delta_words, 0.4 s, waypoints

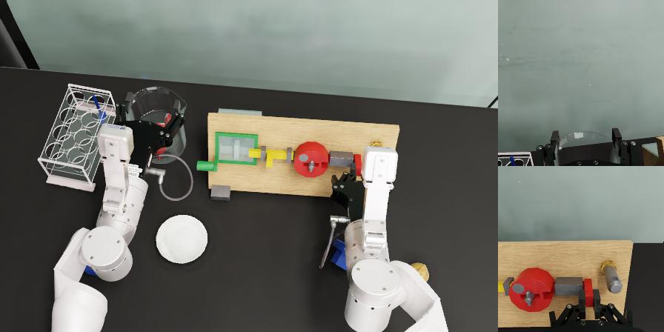R 174 899 430, 7 42 91, 100 0 -8, 9. L -155 863 531, 18 0 98, 98 0 -18, 71. Camera 1007, 0 90 44, 100 0 0

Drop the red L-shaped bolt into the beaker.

R right 50 up 1 near 7 tipaway 0 close 9 L right 0 tipaway 0 open 1
